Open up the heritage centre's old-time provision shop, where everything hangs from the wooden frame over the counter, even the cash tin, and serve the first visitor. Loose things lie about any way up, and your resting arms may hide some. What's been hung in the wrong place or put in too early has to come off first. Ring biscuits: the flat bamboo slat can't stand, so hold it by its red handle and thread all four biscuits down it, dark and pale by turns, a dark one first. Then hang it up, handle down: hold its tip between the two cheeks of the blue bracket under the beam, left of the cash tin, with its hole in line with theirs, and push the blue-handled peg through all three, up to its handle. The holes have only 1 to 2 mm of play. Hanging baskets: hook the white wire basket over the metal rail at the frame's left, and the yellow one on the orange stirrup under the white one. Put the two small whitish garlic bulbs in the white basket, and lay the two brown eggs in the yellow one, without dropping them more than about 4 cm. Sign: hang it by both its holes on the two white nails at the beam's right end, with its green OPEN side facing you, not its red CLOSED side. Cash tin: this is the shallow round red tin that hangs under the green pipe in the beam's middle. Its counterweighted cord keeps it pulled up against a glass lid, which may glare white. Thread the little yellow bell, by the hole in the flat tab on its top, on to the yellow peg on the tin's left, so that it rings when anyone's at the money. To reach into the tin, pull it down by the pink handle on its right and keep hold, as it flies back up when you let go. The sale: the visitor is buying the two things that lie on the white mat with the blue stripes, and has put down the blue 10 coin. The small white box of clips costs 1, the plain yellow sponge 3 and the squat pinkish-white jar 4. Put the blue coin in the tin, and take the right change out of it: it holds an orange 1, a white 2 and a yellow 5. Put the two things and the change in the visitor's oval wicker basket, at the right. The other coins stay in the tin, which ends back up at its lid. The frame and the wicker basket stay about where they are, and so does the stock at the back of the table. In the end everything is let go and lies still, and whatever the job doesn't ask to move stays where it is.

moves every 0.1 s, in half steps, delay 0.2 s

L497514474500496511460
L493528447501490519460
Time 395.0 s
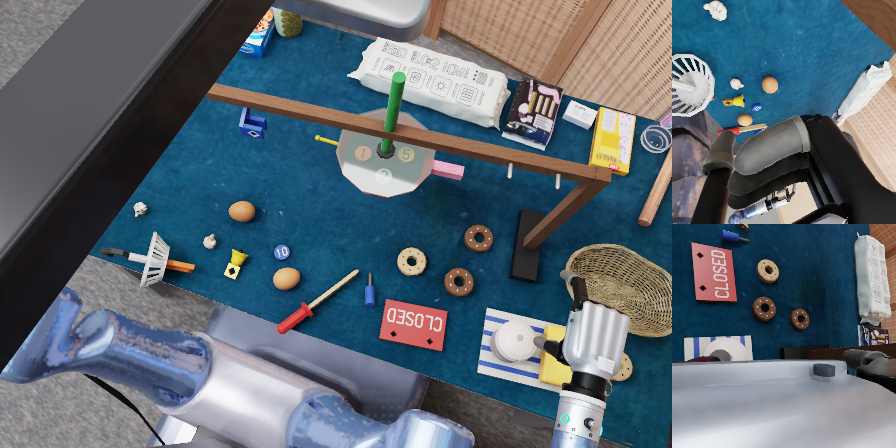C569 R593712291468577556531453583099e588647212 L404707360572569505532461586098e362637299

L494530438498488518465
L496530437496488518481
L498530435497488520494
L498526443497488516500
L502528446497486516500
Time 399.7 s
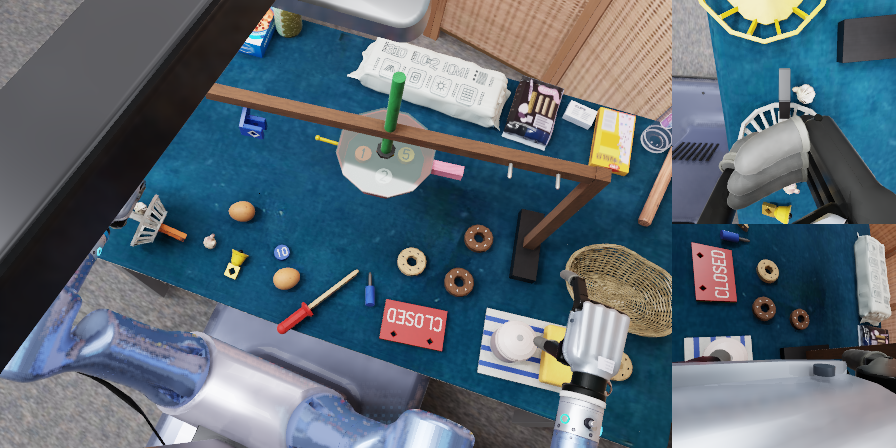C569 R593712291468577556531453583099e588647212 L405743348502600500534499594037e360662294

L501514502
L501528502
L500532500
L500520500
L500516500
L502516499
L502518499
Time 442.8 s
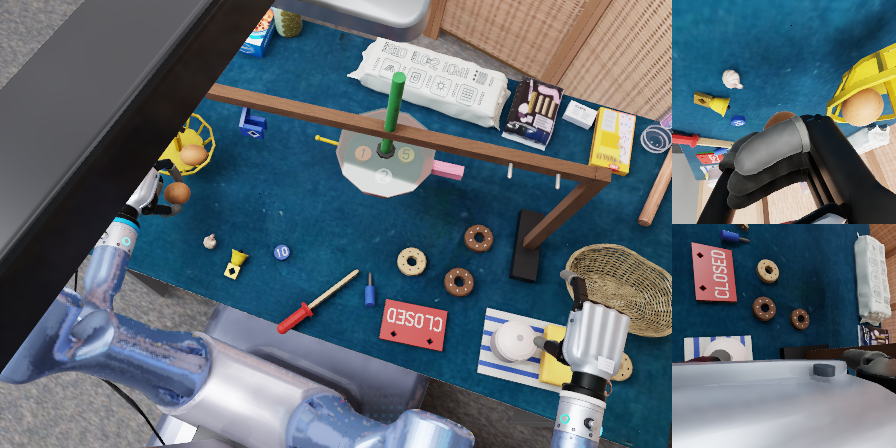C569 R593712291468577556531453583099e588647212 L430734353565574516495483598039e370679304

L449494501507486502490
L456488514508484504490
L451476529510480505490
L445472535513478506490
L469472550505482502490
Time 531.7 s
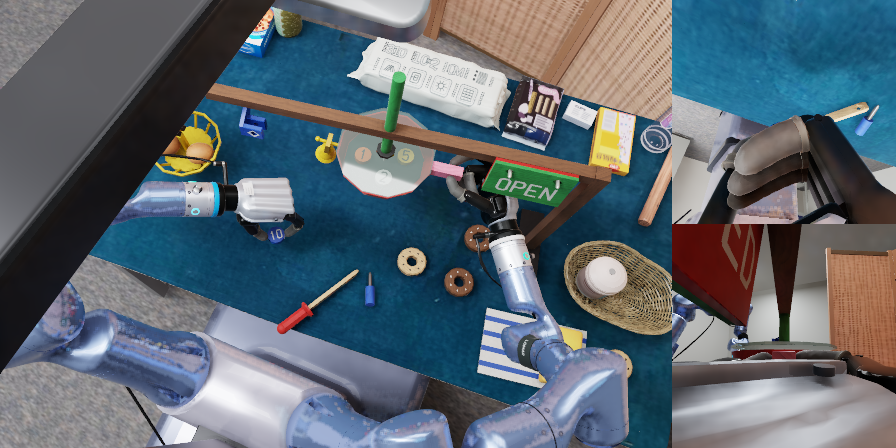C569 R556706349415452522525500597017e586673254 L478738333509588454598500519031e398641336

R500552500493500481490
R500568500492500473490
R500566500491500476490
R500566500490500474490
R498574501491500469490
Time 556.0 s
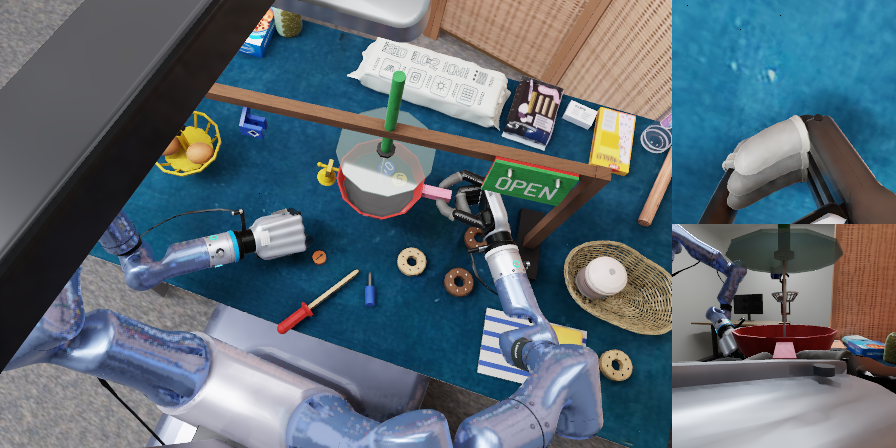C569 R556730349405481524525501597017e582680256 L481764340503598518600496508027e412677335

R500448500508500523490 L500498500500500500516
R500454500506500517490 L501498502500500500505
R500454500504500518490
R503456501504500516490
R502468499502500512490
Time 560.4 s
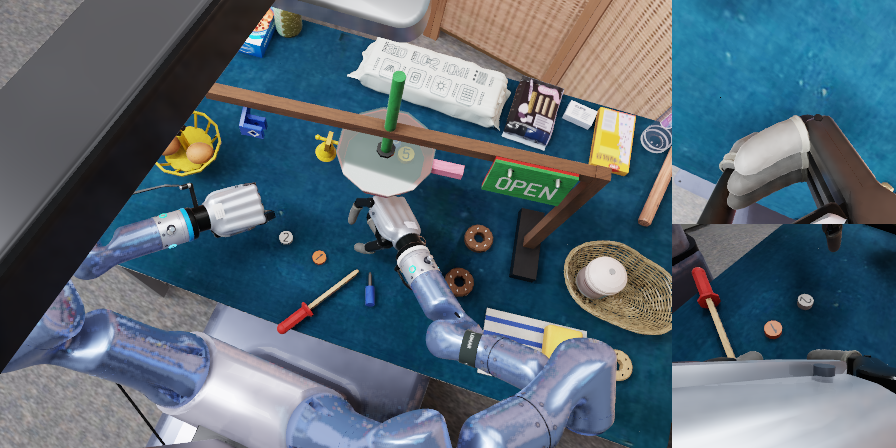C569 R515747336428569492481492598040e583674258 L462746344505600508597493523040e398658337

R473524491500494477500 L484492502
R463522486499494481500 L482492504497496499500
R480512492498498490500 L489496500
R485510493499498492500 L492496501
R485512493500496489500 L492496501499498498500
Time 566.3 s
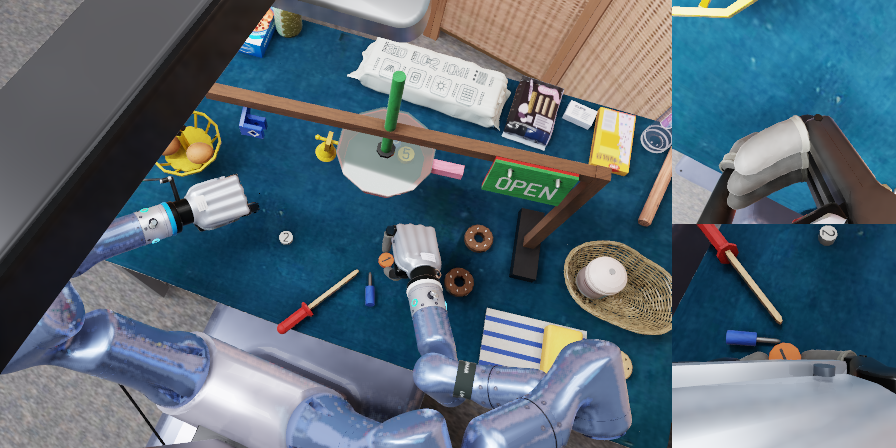C569 R533748322448586503501498600027e586670256 L456743346506600505595493529040e394654335

R561504486494518496490
R577504485494522494490
R547500489497512497490
R545500490499512496490
R559502487495518493490
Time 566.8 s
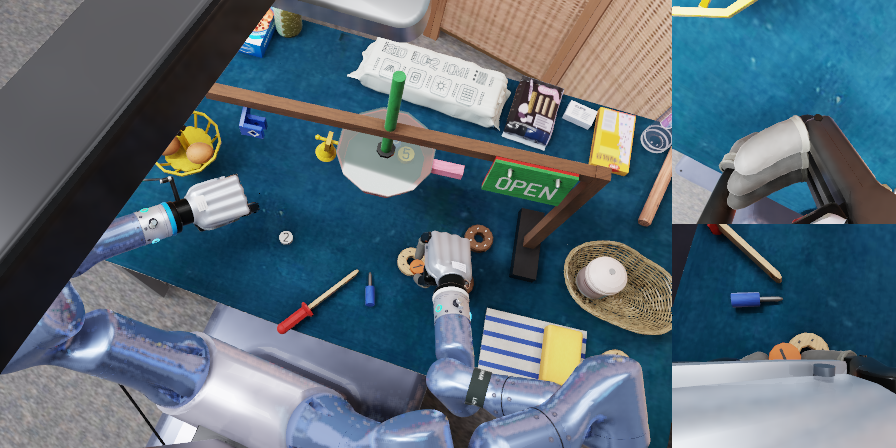C569 R547749319452587506516501599027e589666251 L456743346506600505595493529040e394654335

R575504483495522491490
R547500489496514495490
R549500489498514494490
R561498486497518492490
R577498483497522491490
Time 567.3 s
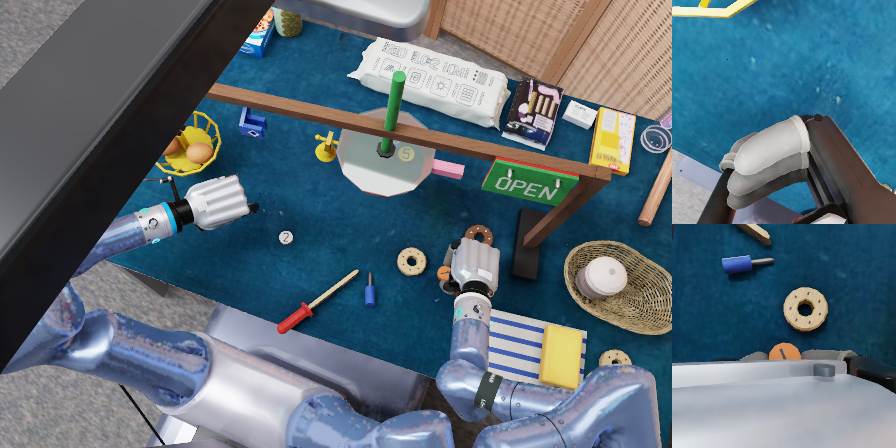C569 R560749316457590510529503596027e590664248 L456743346506600505595493529040e394654335

R547498489498514494490
R546496487498514494490
R560492484499518492490
R576492481498522490490
R548496487500514494490
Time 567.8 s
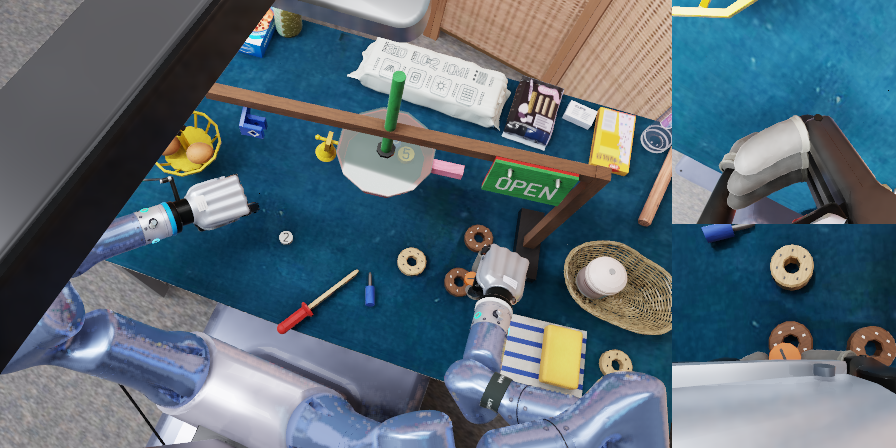C569 R574749313464592513543503590027e591661246 L456743346506600505595493529040e394654335

R548492487500514494490
R560488484500518494490
R573486480501524491490
R546492487500514494490
R546490487500514494490
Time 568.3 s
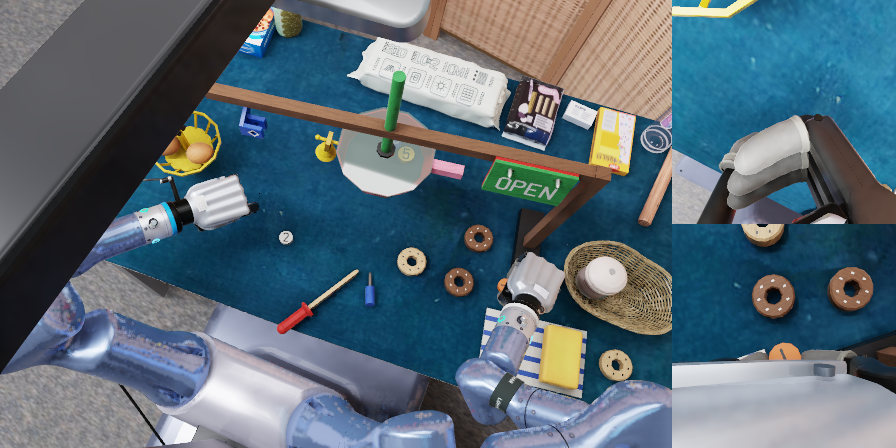C569 R589747309473594518556501583027e591659243 L456743346506600505595493529040e394654335

R560484484502518493490
R575482479501522491490
R548490485500514494490
R546488487502514495490
R558486485502520495490
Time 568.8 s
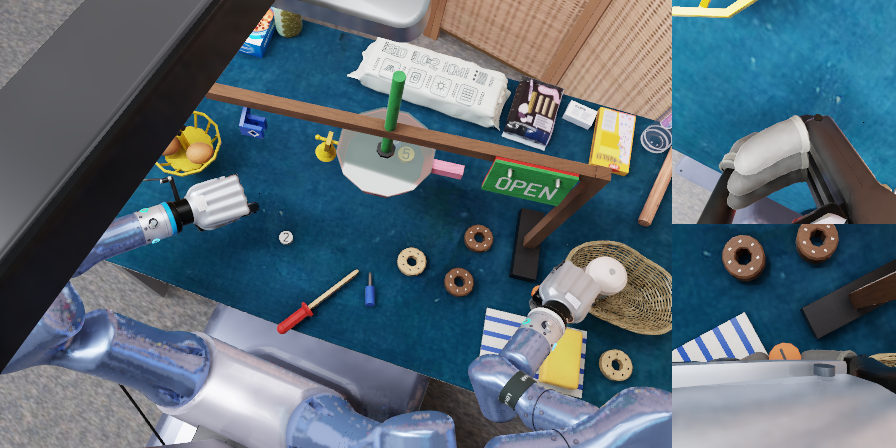C569 R602744305481596521568497574027e592657241 L456743346506600505595493529040e394654335

R573484480501524491490
R545490488501514496490
R548490491501514496490
R562492490498518494490
R574490488497522492490
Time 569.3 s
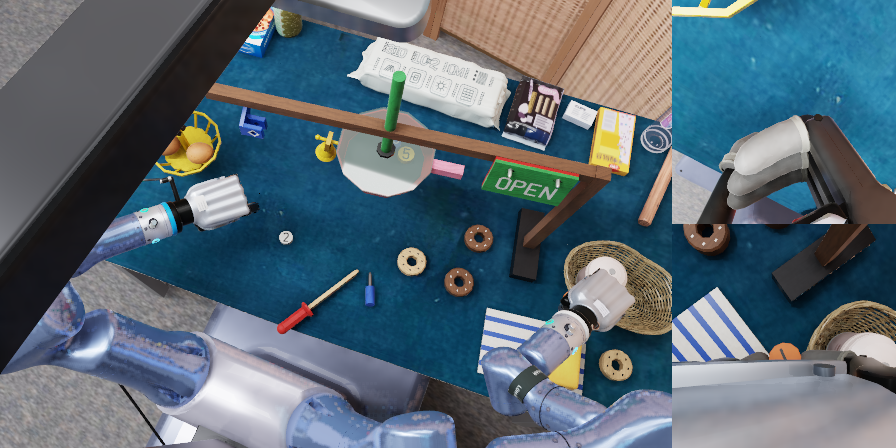C569 R615741301489596524578493563027e592655241 L456743346506600505595493529040e394654335

R545494494501514496490
R546500498499514496490
R559508500494518496490
R570510500494522496490
R540508500497512499490
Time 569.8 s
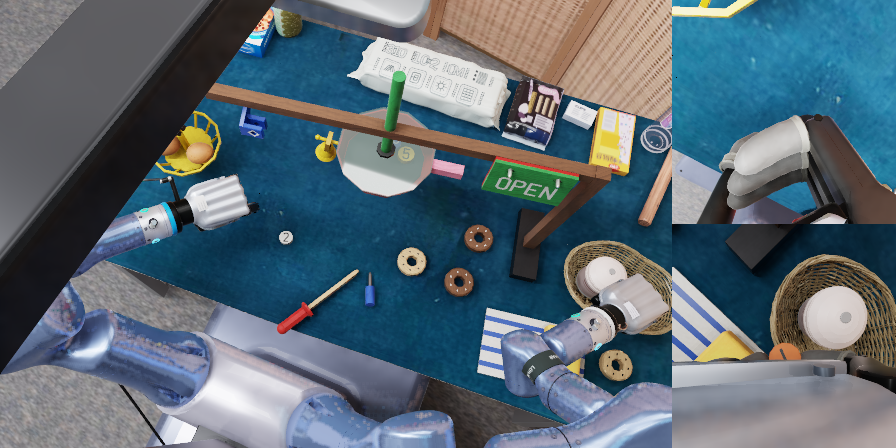C569 R630740299498597523586490550027e592655243 L456743346506600505595493529040e394654335

R538516505493512498490
R553528511489516498490
R561532514489518498490
R535522509493510498490
R525528510495508498490
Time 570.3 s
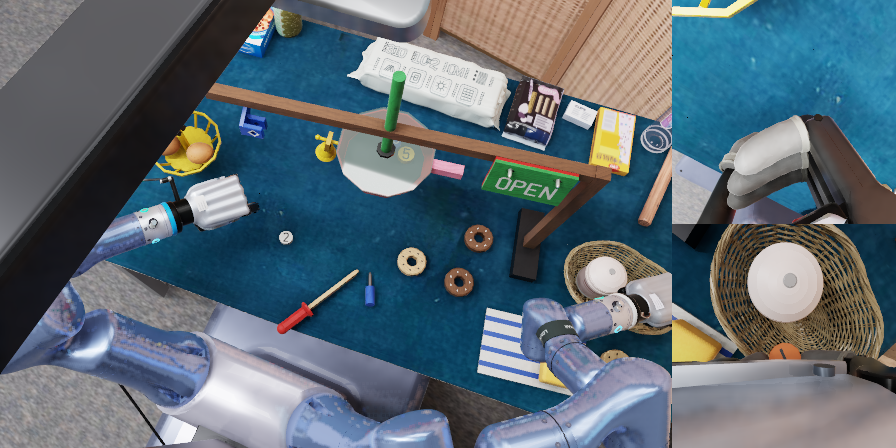C569 R645745300504599515592491538027e590660250 L456743346506600505595493529040e394654335

R531538508493508498490
R529538509493508498490
R515520505
R504520505
R503524501
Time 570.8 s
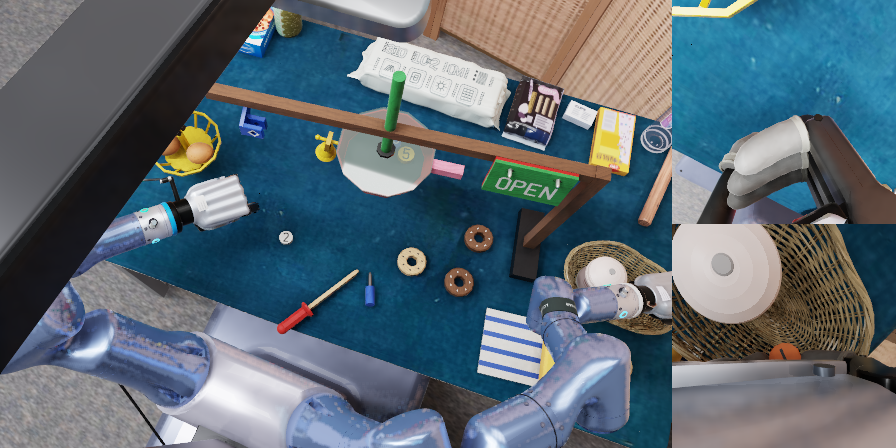C569 R652752302507599509595491531027e586669258 L456743346506600505595493529040e394654335

R501526502
R503514501
R503510501
R503512501
R501516502
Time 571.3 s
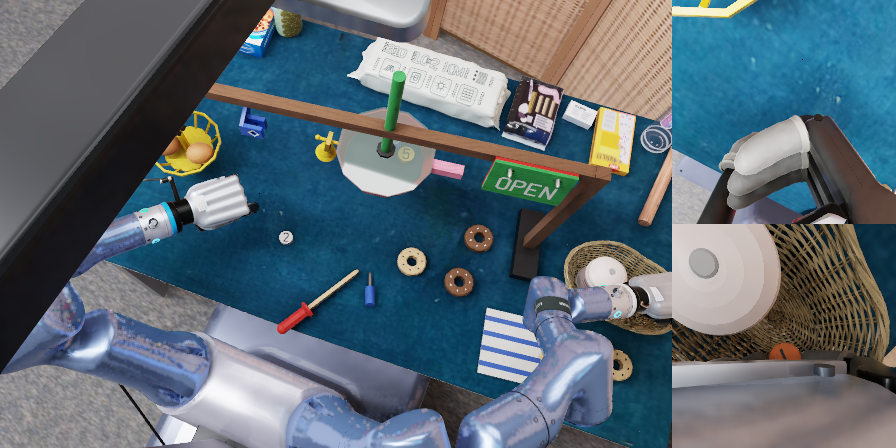C569 R653757303507599509595491531027e583674260 L456743346506600505595493529041e394654335

R501514504
R503512503
R501512502
R501506502500500500517
R501500502500500500517
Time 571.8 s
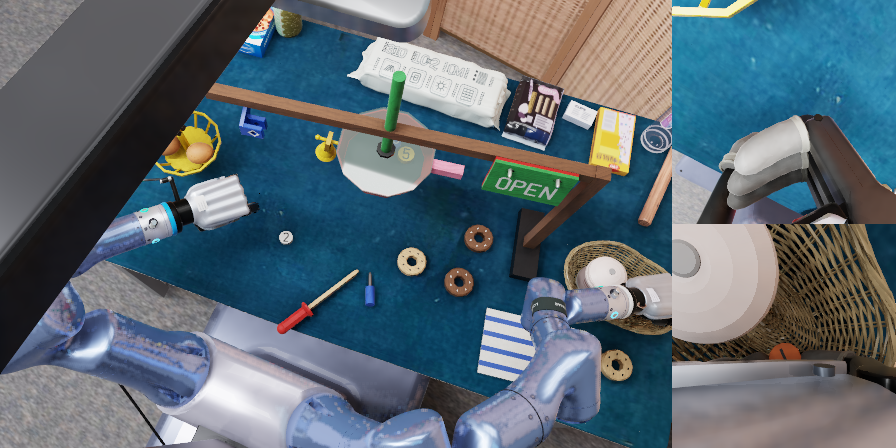C569 R653761303507599509595491531027e581677261 L456743346506600505595493529041e394654335

R502498499500500500512
hold
hold
hold
hold
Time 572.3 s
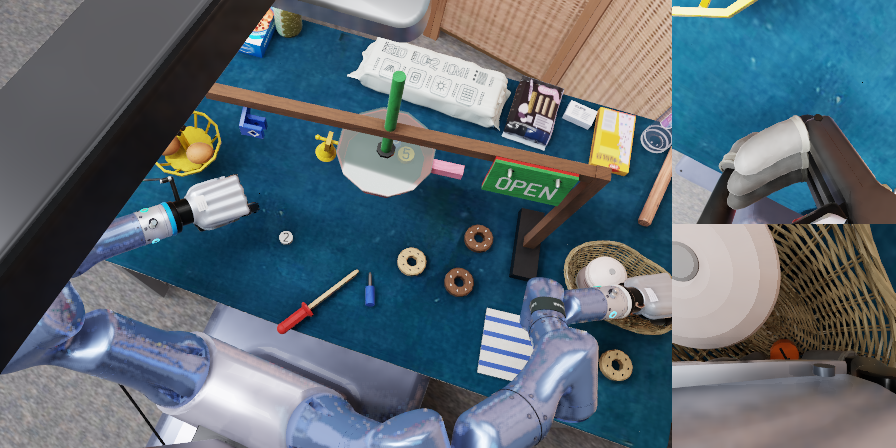C569 R653761303506599509595491531031e581678261 L456743346506600505595493529041e394654335

hold
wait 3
R498470501500498500500 L498498501
R496440499 L496496501497498499500
R499422496501498497500 L492496503
R499452496 L494498500
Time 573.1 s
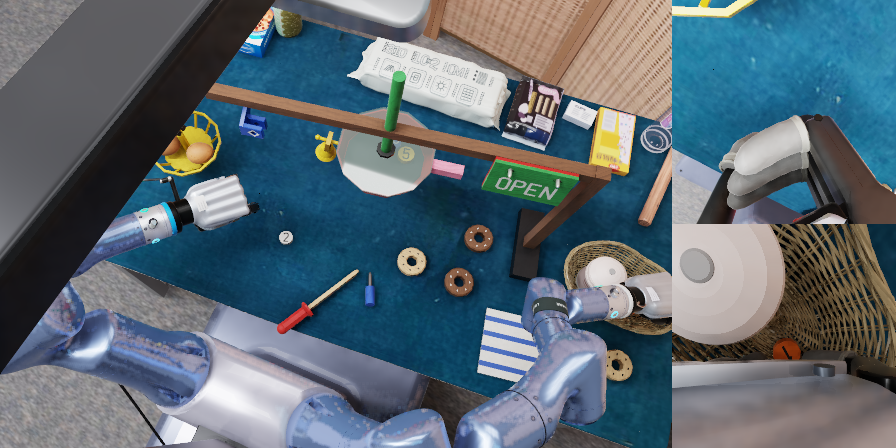C569 R652757303506599508594492532031e583674260 L456743346506600504595493529041e394654335

R484458502504490499500 L494498500
R467450508504482501500 L494496502
R467436508504478499500 L492496503500498500500
R482458504504486499500 L494498502
R476462504502484499512 L494498500497498499500
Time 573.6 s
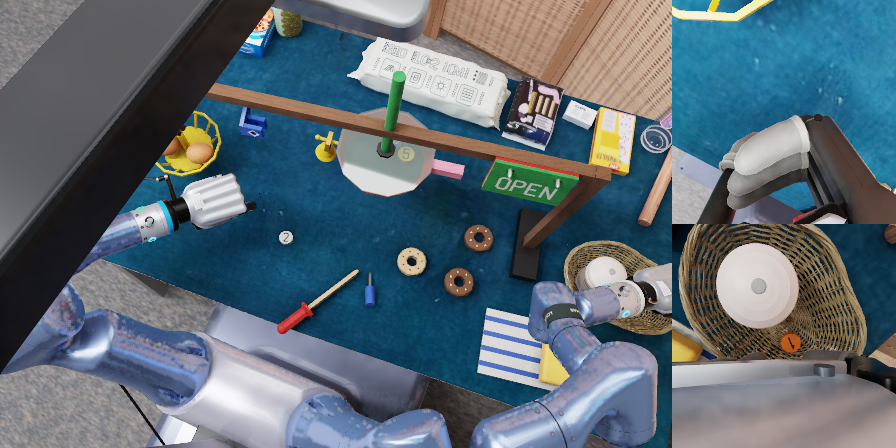C569 R648743304505599512591491540031e589660254 L454742346506600504595493530041e394653335

R458454507502478499512 L494496500
R455446510503474497507 L491496503
R448456508501474497500 L492496503500498500500
R441464509501472497500 L491496503
R446472509502474499500 L492496503497498499500
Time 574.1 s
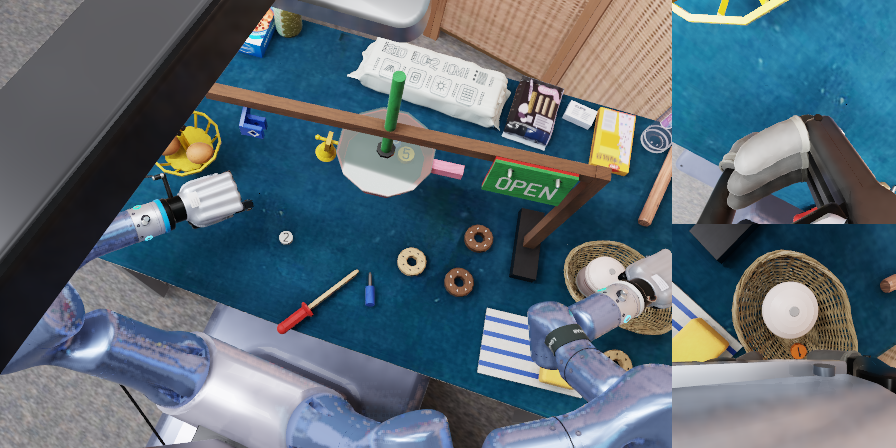C569 R638731306503599515582489557039e591648246 L453741346507600503595493531041e393652335

R445484507499476498500 L492496503
R435492509497474499500 L491496503500498500500
R431496510498474501500 L491496503
R438502510497476499500 L492496501498498501500
R435510509497476499500 L494496500
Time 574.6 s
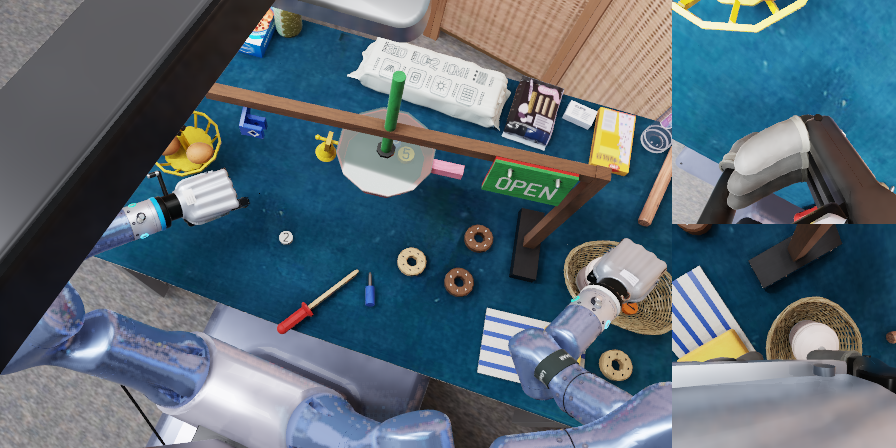C569 R621727308499599515566489574039e591642242 L451740347507600502594493533041e392651334

R429514509496476501500 L494496500
R455510506498486501500 L496498499500498500500
R456512508498486501500 L496498501
R442516510496482499500 L494498502
R426522512496478501500 L494496502497498499500
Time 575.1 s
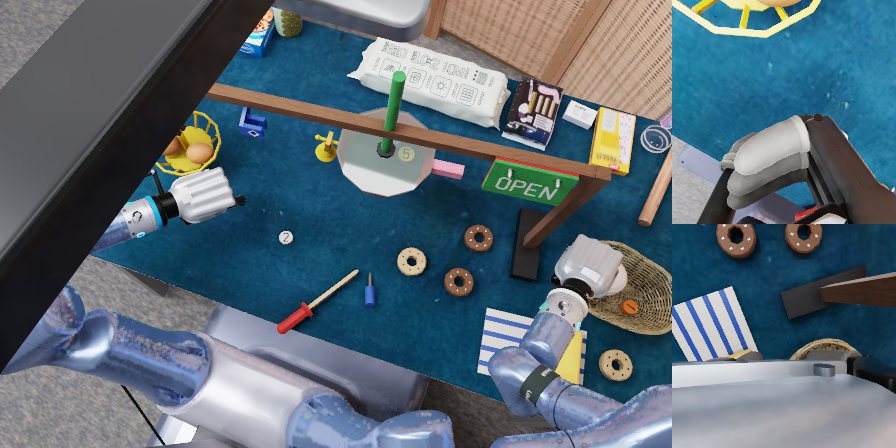C569 R607729310497599512552491585039e591644241 L450740347507600501594493534041e391649334

R453512511499484503500 L494496502
R456516508499486503500 L494496502
R444520510498482501500 L494496500
R426524512497478503500 L492496501498498501500
R453514511499486503500 L494498502
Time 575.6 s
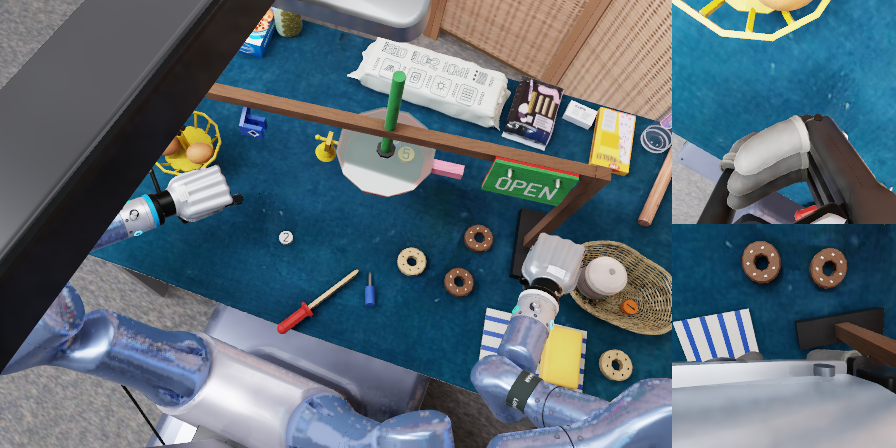C569 R593733312495599509538494592039e591648243 L449739347508600500593493535041e391649334

R455514510499488503500 L494498502
R443520512497484503500 L494498500499498498500
R429524515498478505500 L494498500
R452514509499486503500 L494498502
R455514510499486503500 L494498502
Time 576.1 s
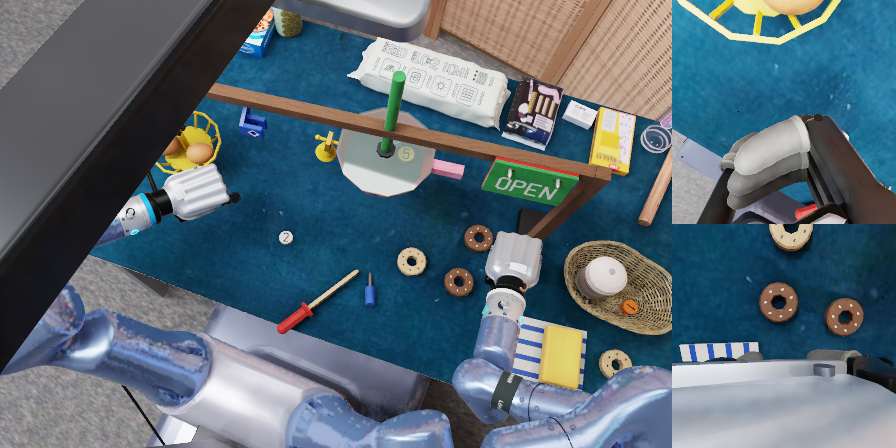C569 R580738314491599506526497596039e591653247 L448738348508600499593493536041e390648333

R442516515499484504500 L492496503498498501500
R427520516498480505500 L492496503
R453514511499486503500 L496498501
R454512513499486504500 L496498499
R442514517499482504500 L494498500
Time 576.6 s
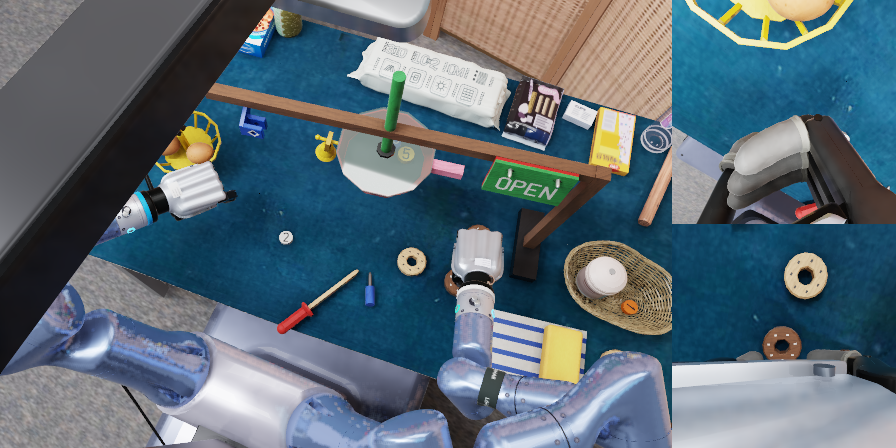C569 R564743317487599502511499599039e590658252 L446738348508600499592493537041e390647333

R426514519500478506500 L492496503498498501500
R453510511499488504500 L494498502
R454508513499488504500 L496498501
R441508519499482504500 L494498500
R427508522502478506500 L492496501499498498500
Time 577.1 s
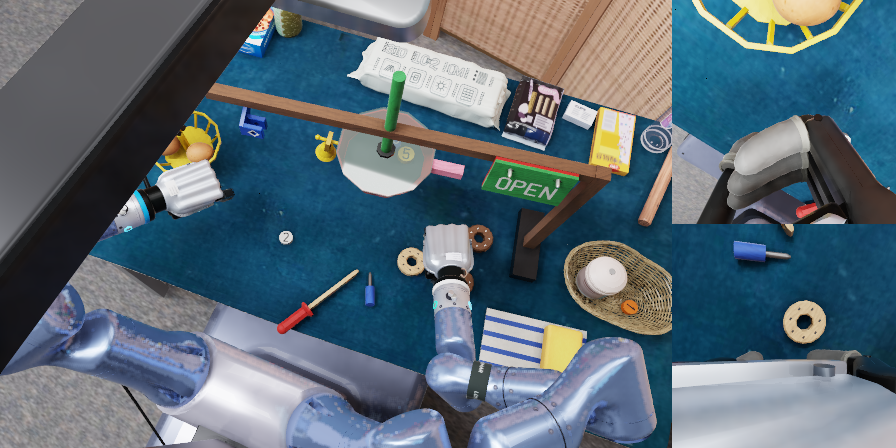C569 R551746320482598499498500600039e588662256 L445737348508600498592493538041e389645333

R452504515502486506500 L494498502
R452504515500488506500 L494498502
R441504524502484506500 L494496502498498501500
R426504525503480508500 L492496503
R452502515501486504500 L494498502
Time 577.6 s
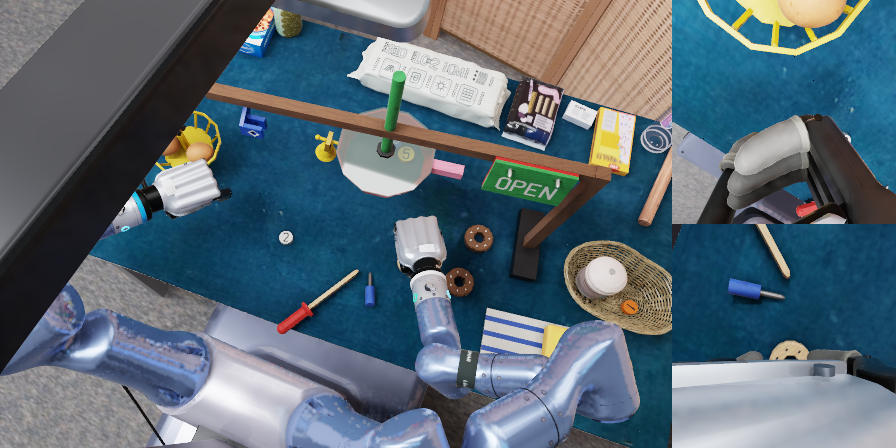C569 R538748325478598497484500599039e585664262 L444736348509600497592492539041e389645332

R452500515499486504500 L496498499
R440502522500484506500 L494498500
R426504525500480506500 L492498503498498501500
R450502516501488504500 L494498502
R452504515501488504500 L494498502
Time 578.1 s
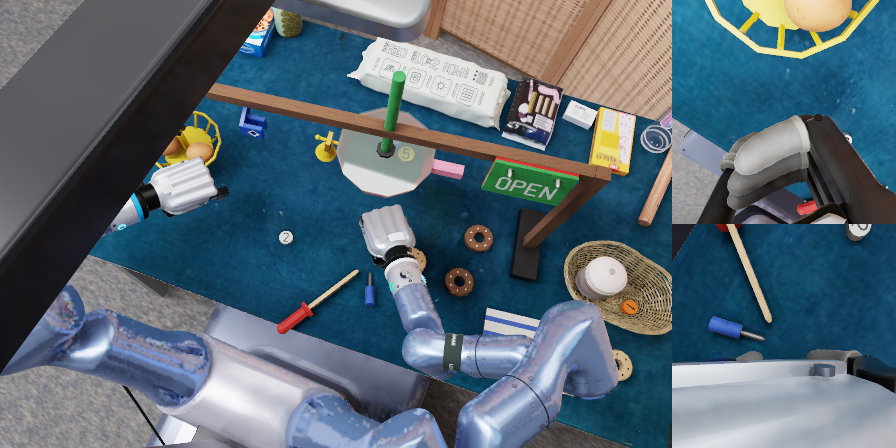C569 R523749329474596493470499595039e581666268 L442736349509600497591493540041e388644332

R441508519499484504500 L494498500
R425506523498480505500 L494496500499498498500
R450504514499488503500 L494498502
R454508513499488503500 L494498502
R440514517497486503500 L492496503
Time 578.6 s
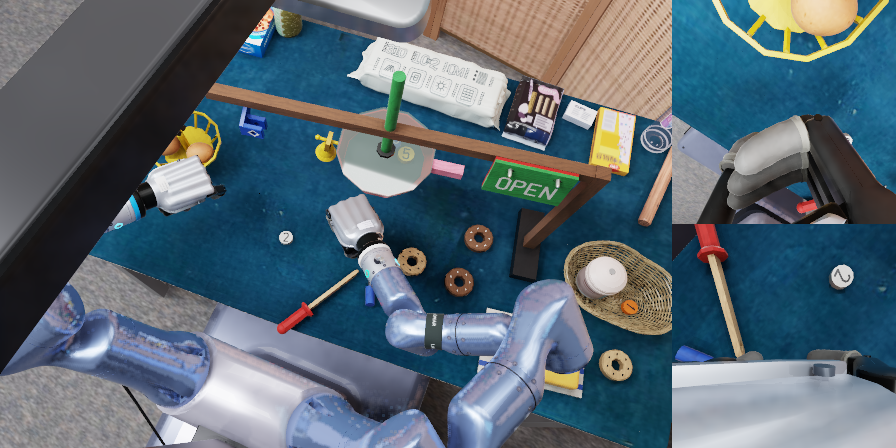C569 R509750334472595489457498590039e575668276 L441735349510599496591493541041e388643332

R430512519498484505500 L492496503498498501500
R451510511499488503500 L492498503
R464510511498490501500 L496498501
R462508512499490503500 L496498501
R463506509499490503500
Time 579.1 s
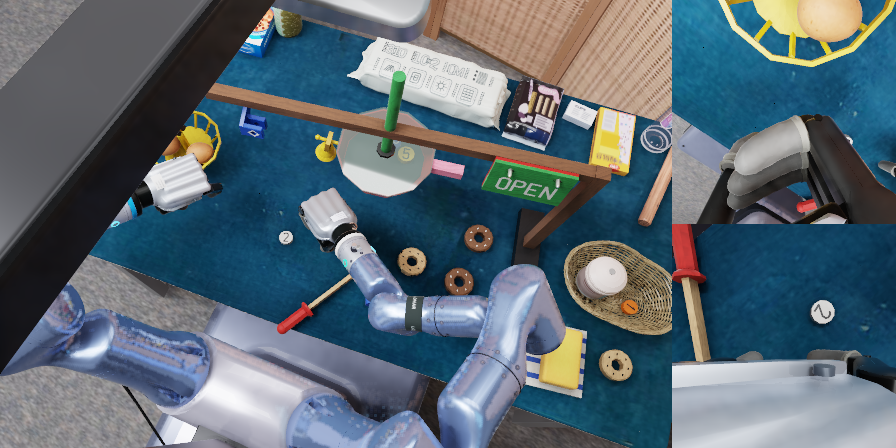C569 R497753337471594484449499586039e569670281 L440735349510599495590493542041e387642331

R468506505498492501500 L497498499
R475504507 L498498501
R479504506499496503500 L496498501
R482504504
R484504504500496500500
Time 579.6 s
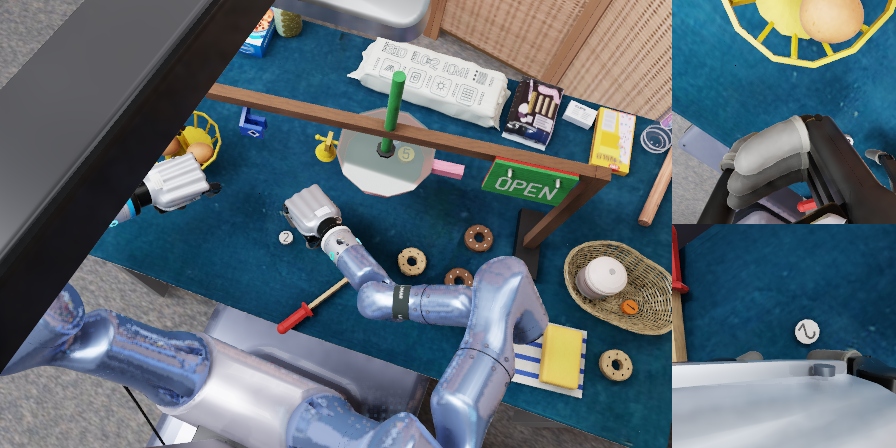C569 R489755339471594480443500582040e564672284 L439734349510599495590493543041e387642331

R484502504 L498500501500498500500
R485502505501496502500
R486502503
R492500501e492496507
R496498501e494494506
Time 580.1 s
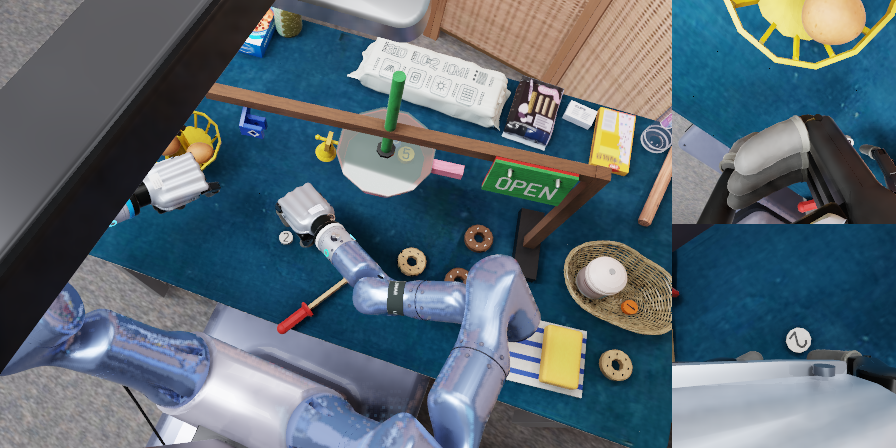C569 R486756340471593479441500581040e563673285 L439734350510599495590493543041e387641331

R499500503
hold
hold
hold
hold
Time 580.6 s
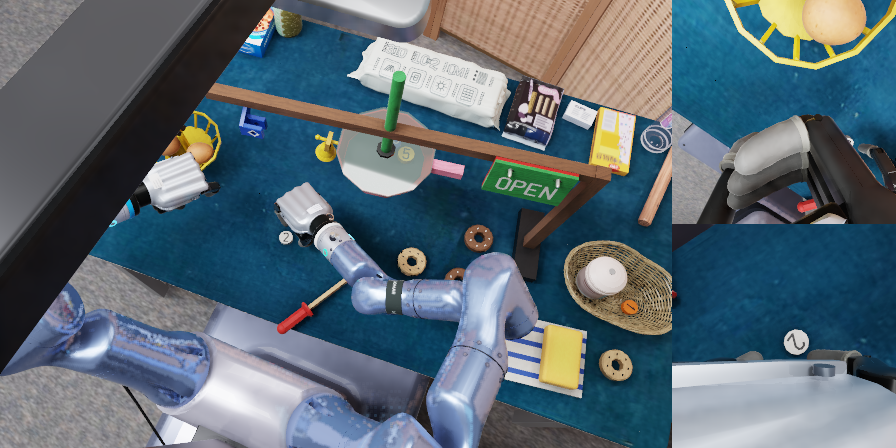C569 R485756340471593479441499580040e561673286 L439734350510599495590493543041e387641331

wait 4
R494512500
R487524500
R485528499
R489524500
R492520501
R496512499
R497510499
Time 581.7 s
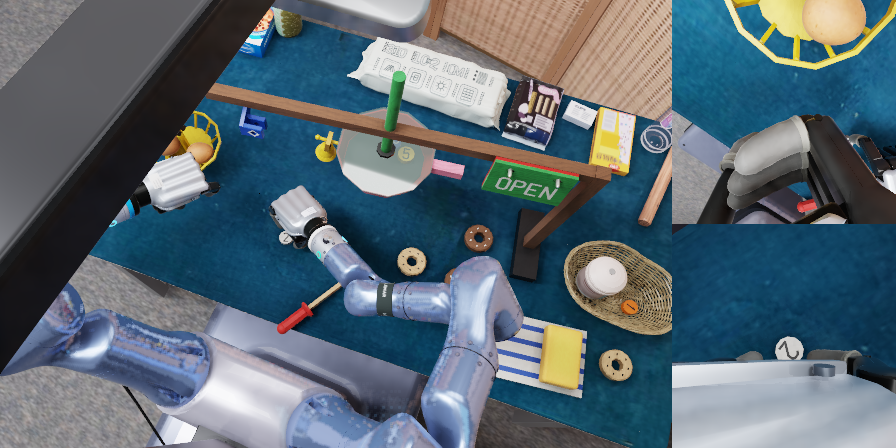C569 R482761341471593479440499580040e558677286 L439734350510599495590493543041e387641331

R496512499
R494514500
R493514498
R496512499
R497508499
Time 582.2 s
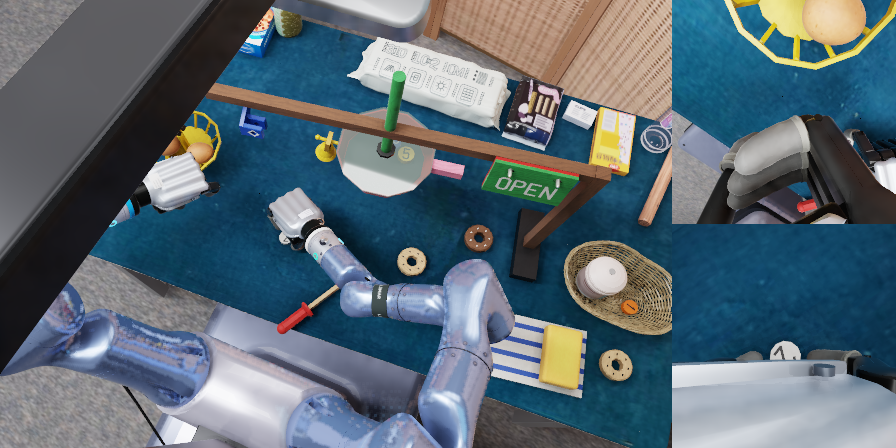C569 R481764341471593479440499580040e556680286 L439734350510599495590493543041e387641331

hold
R502500499497500499460
R502500499497500499460
R500500500500500500479
R500500500500500500479
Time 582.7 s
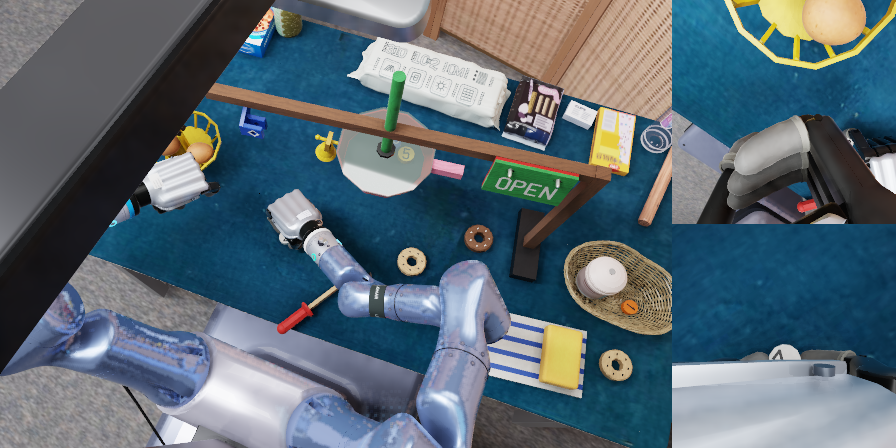C569 R480766341471593479440500580027e556680286 L439734350510599495590493543041e387641331

R502500499500500500479
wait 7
R525458497
R549418493503502501490
R566430493510510503490
R565460485512516504490
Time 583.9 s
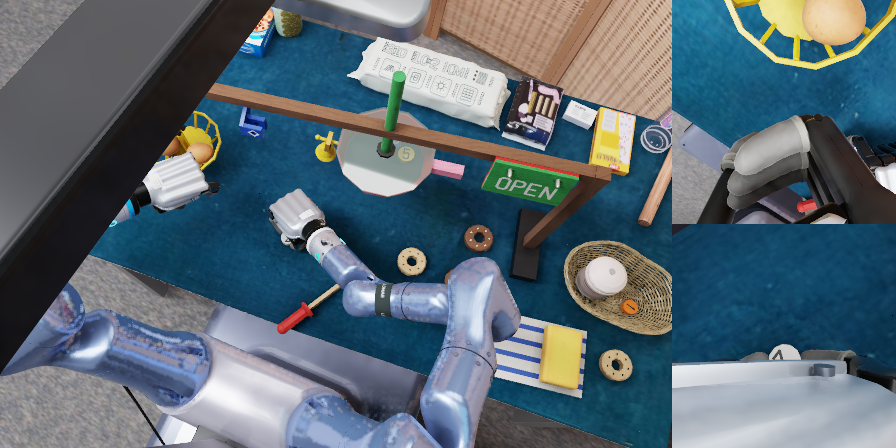C569 R483760340471593478440500580027e559677285 L439734350510599495590493543041e387641331

R565476479512518504490
R543482489510512503490
R546484487508512504490
R557478481510514505490
R569478479512518504490
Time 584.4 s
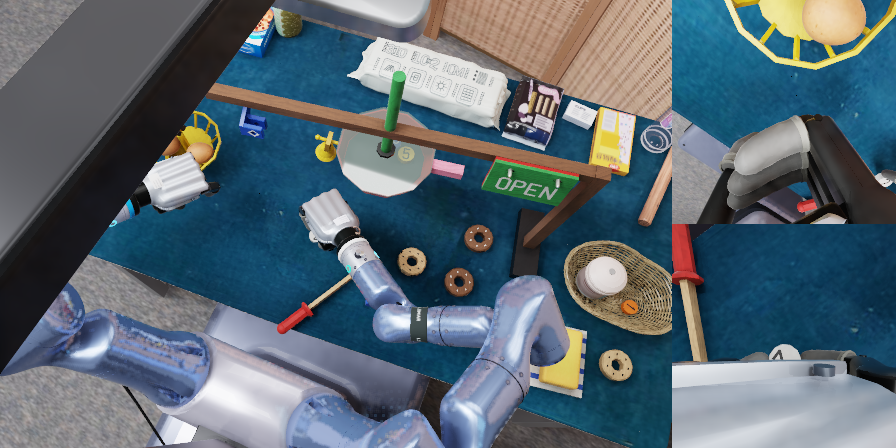C569 R498750336466594491450490586027e572673277 L439734350510599495590493543041e387641331

R544484486508512504490
R543488484505514502490
R556484479506518504490
R570486475506520504490
R548490485505512502490
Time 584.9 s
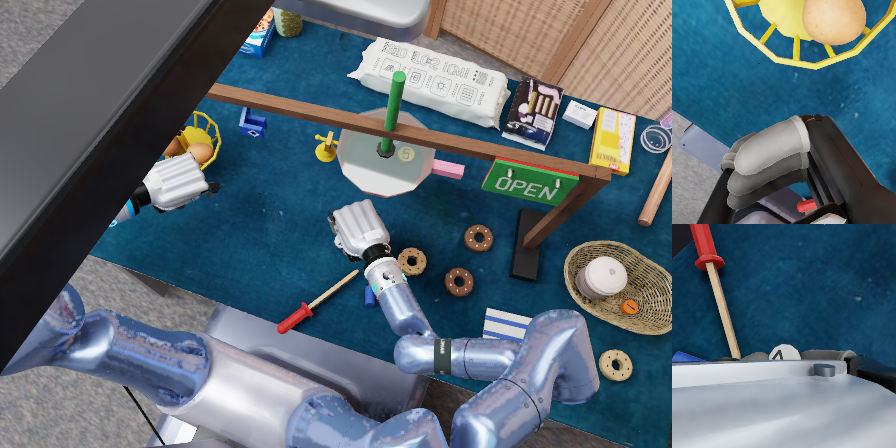C569 R510746332463593501460483590027e579674266 L439734350510599495590493543041e387641331

R544494482503514501490
R557494475501518502490
R569496473499522503490
R547496483500514500490
R544496480498514501490
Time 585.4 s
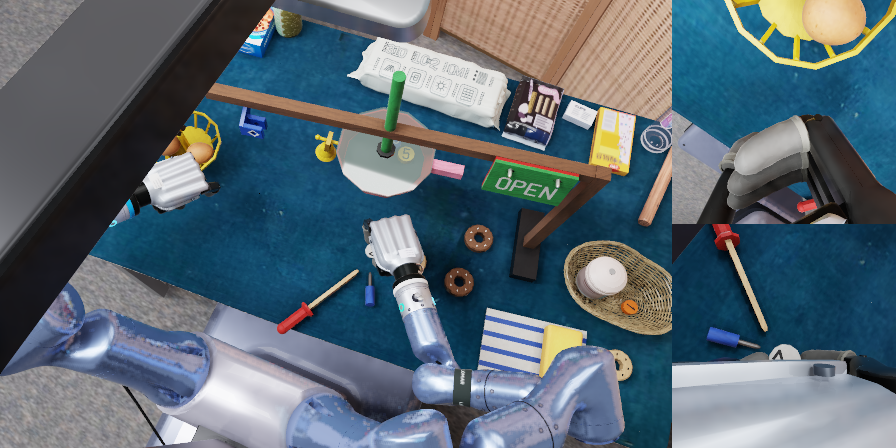C569 R526744325461591510477479595027e586674254 L439734350510599495590493543041e387641331

R556496473498518501490
R568500471496522499490
R546500479497514499490
R546498479497514499490
R556498473496518499490
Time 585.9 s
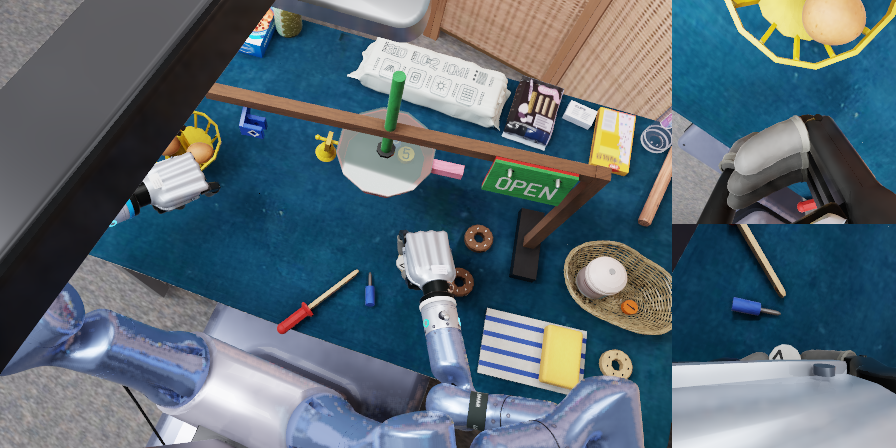C569 R540743319463592514491481598027e589671245 L439734350510599495590493543041e387641331

R567498469495522498490
R546500479497516497490
R546498479497514497490
R557494475497518499490
R570494470497522497490
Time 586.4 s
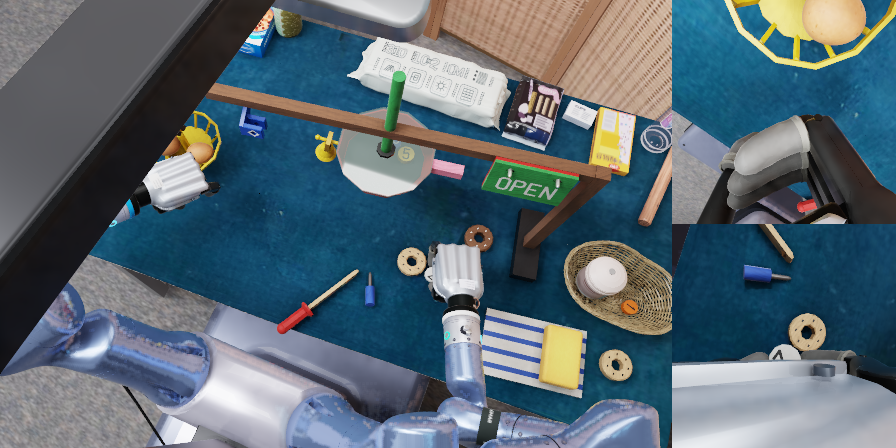C569 R552742313466593517505484599027e590667238 L439734350510599495590493543041e387641331

R546496479497514497490
R546494481499512496490
R558490477499516496490
R569488473499520496490
R545492484499514498490
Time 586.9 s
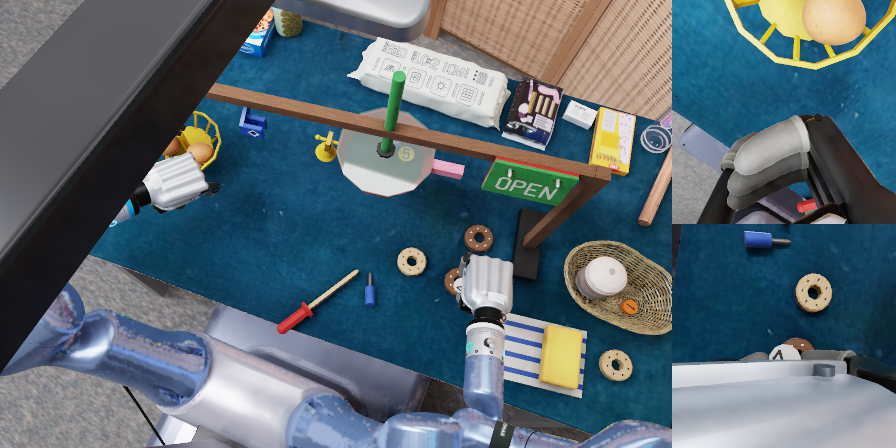C569 R564741308470594519517486598027e591663233 L439734350510599495590493543042e387641331

R548490485501512496490
R560486483503516497490
R571484478502520495490
R548490485501512496490
R548488487503512497490
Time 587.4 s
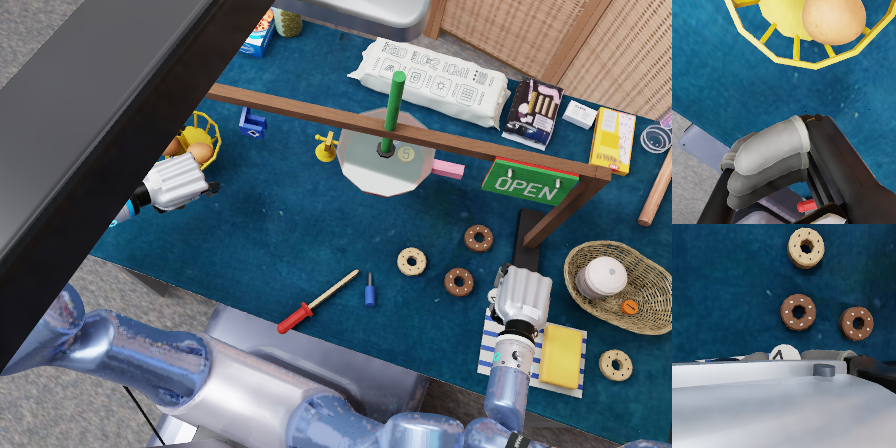C569 R581738302476594523532485594027e592657227 L439734350510599495590493543042e387641331

R562486484503516497490
R574484481502518495490e501478496
R549488489502512495490
R549490489502512495490
R561488486503514497490
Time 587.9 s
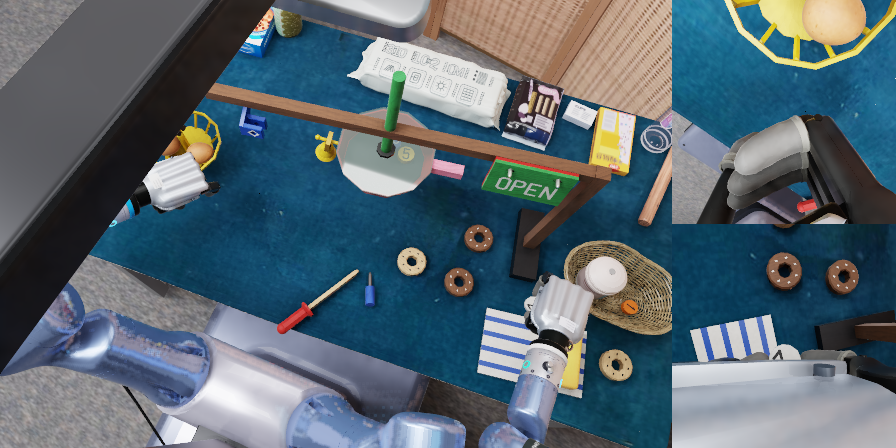C569 R594735298481594527543483589027e591653225 L439734350510599495590493543042e387641331

R576484485505518496490
R549490493503512497490
R549494493503510497490
R564492494506514498490
R578492491505518496490
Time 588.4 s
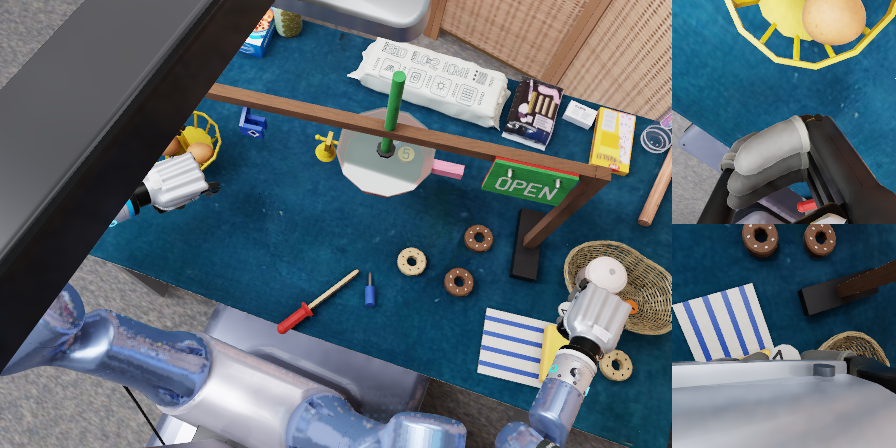C569 R608732295488594532552479583027e591650223 L439734350510599495590493543042e387641331

R550494497504510499490
R549500501504510499490
R563506505504512499490
R572508506506516500490
R547506506504510501490
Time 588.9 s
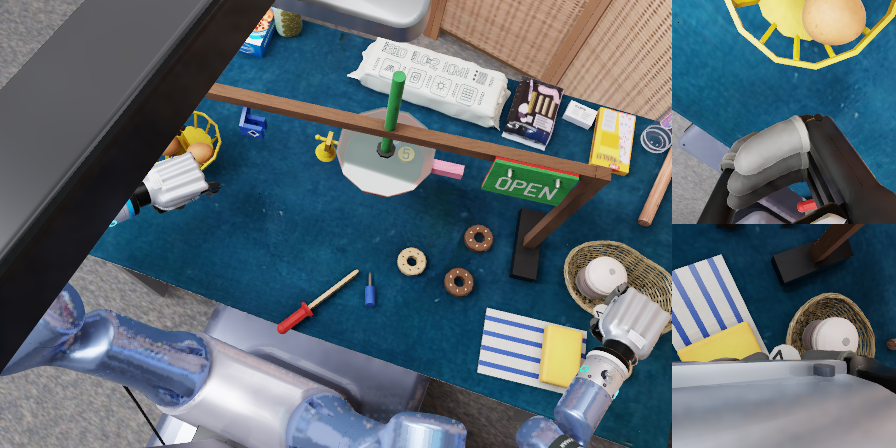C569 R624731294493593537562475575027e591650224 L439734350510599495590493543042e387641331

R541516513503508501490
R552528519501510502490
R559532521501512502490
R538520516503508501490
R531528521501508504490
